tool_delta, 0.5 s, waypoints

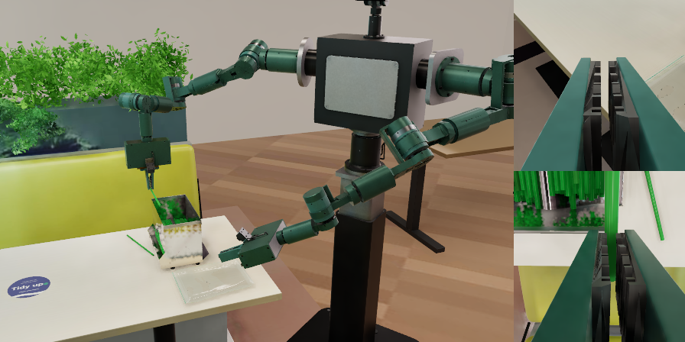R -377 683 1728, 0 100 0, -94 0 -35, 5. L -84 686 1227, -86 45 26, 29 0 96, 5. Base. Camera 896, 0 34 94, 100 0 0

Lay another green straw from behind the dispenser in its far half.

R515456470500500502496 L500500500500500500499 B500500500
